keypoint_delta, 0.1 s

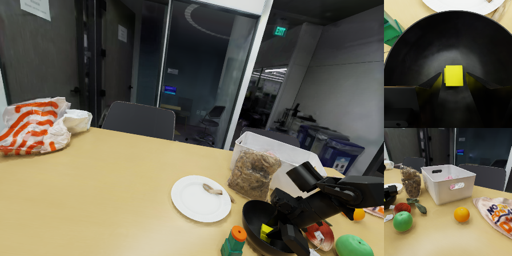R 316 389 344, -43 88 21, 44 0 90, 39. Camera 431, 6 32 95, 98 -19 0

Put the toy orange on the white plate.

R500491499498500497502500505
